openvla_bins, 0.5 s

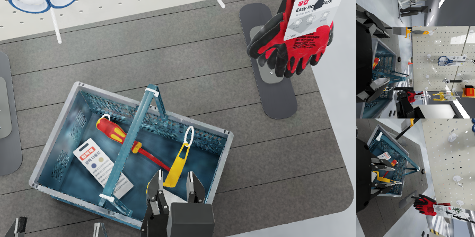R -5 95 629, -4 -66 75, 99 5 10, 37. L -171 135 636, 6 -97 23, 100 6 -1, 107. Camera 858, 0 -32 -95

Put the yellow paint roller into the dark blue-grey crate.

done
